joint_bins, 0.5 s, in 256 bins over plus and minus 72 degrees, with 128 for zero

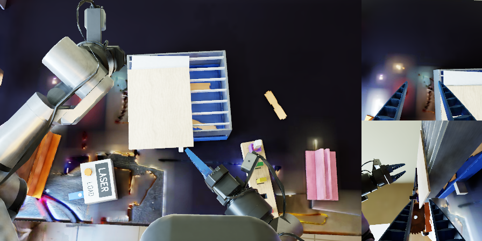R joints -5 -45 59 -99 124 26 144, 311 -18 121, 71 69 -14, -5 -14 -99, 28. L joints -51 41 -36 -90 -144 -79 -137, 540 195 177, 52 3 -85, 7 -100 0, 55. Camera 134 2 1142, 25 1 -97, 2 -100 0

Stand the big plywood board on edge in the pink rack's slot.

118 129 140 137 121 140 131 71 128 128 128 128 128 128 128 141
